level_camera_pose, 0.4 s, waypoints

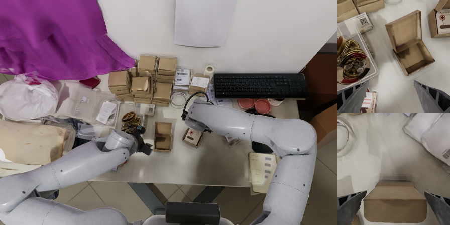R 135 1089 390, 11 97 20, 89 0 -45, 77. L -102 1061 302, 22 91 34, 85 -1 -53, 60. Camera 1190, 1 93 38, 100 -1 0
R534772348511597520589500455077 L475765325522591534585499447060

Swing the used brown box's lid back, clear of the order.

R535773351503600505589500454083 L475765325522591535585499447061
